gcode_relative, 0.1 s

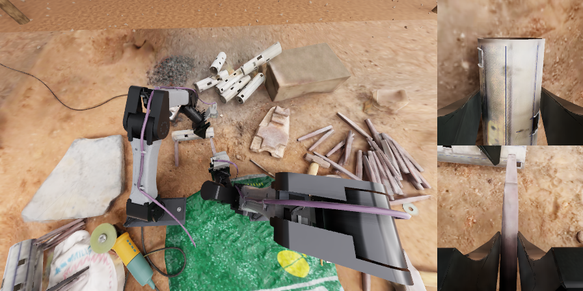R 189 1 111, 90 21 -38, 22 -98 -1, 18. L 382 67 30, -26 -56 -79, -92 -10 37, 60. Camera 57 3 671, 36 -3 -93, -4 -100 1

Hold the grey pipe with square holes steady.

T1 G91 G1 X0.6 Y0.8 Z0.3 A0.3 B-0.1 C0.1 S0.0
T2 G91 G1 X1.7 Y-0.3 Z-0.4 A0.0 B-0.2 C-0.6 S19.6
